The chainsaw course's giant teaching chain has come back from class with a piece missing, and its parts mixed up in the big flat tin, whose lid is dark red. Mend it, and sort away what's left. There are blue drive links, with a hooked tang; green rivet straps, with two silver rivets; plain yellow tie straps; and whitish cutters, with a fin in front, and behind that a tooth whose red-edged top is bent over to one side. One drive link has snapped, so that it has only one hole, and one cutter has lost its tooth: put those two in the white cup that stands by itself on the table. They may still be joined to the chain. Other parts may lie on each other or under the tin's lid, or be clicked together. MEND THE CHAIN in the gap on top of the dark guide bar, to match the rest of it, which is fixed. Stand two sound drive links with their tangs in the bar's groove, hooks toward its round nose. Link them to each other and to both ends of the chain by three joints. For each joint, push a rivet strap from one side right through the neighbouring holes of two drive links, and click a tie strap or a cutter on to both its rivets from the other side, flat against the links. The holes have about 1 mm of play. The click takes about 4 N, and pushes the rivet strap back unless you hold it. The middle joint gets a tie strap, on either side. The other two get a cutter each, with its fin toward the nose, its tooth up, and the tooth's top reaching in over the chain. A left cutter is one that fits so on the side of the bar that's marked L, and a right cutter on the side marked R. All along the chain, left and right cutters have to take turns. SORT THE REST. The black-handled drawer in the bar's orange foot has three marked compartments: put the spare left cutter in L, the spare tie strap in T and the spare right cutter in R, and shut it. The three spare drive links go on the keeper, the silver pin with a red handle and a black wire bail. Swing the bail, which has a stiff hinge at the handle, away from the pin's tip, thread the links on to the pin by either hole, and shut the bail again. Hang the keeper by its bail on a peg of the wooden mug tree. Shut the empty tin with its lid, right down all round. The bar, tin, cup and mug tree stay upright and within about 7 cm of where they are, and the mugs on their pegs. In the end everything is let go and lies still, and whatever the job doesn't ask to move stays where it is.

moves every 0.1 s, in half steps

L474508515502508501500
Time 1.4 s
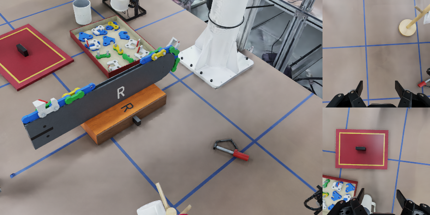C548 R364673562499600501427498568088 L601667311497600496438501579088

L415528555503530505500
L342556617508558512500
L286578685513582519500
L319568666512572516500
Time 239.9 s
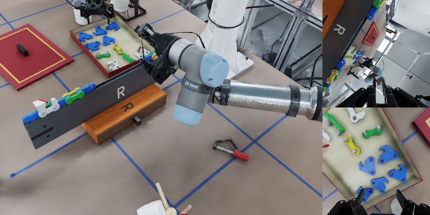C548 R435712558500598517400500496085 L485639447437521575447418479019

R499530504 L512500508487484512500
R500534506 L515500507483480514500
R500536506 L516500509481478515500
R500536506 L516500509481476515500
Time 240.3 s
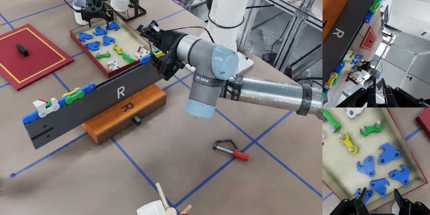C548 R435716559499598517400500496078 L486638448431522569453414480019

R500534506 L518498510477472520511
R500532506 L522498511473468522511
R499528504 L524498513469464523511
R500526503 L526498512466462524511
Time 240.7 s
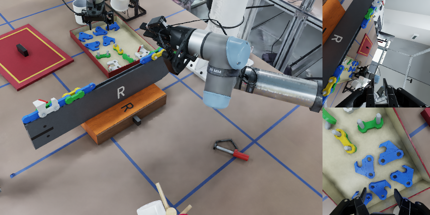C548 R435720560499598517400500496078 L489638450420522556464408485029

R500524503 L526498512465460522500
R500520503 L529498512463460521500
R500518503 L529498512462458520500
R500516503 L529498512462458520500
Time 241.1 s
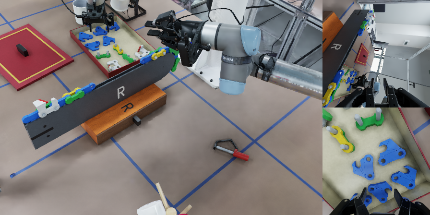C548 R435723560499598517400500496078 L492638452410521538475403494030

R502512501 L529496512460458518500
R502510501 L531496513460458518500
R500508500 L523498510470468513500
R500506500 L518498507479478509500
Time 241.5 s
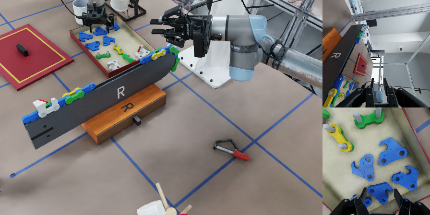C548 R435724561499598517400500496078 L495638453404519520482402505030

R500504500 L511500502489488504500
L507500501496494502500
R501502498500500500460
R501500498500500500460
